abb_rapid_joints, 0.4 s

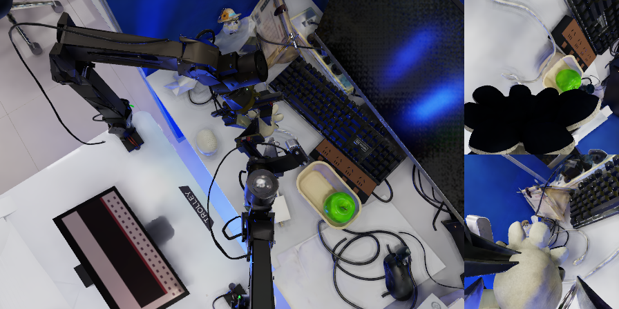R joints 52 75 40 21 6 58, 273 17 210, 65 70 -28, 22 -53 -82, 81. L joints -38 86 80 -51 14 -93, 278 35 211, 23 -52 -82, 72 -48 50, 46. Camera 76 -142 960, 14 21 -97, 82 -58 -1
T_ROB_R: MoveAbsJ [52.0,75.0,39.7,20.8,5.6,58.1], vmax, fine, tool0;
T_ROB_R: g_MoveTo 81.0;
T_ROB_L: MoveAbsJ [-38.3,86.2,80.2,-51.4,14.1,-93.3], vmax, fine, tool0;
T_ROB_L: g_MoveTo 45.6;

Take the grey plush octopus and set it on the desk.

T_ROB_R: MoveAbsJ [52.0,75.4,40.1,21.0,5.5,58.0], vmax, fine, tool0;
T_ROB_R: g_MoveTo 76.0;
T_ROB_L: g_MoveTo 0.8;
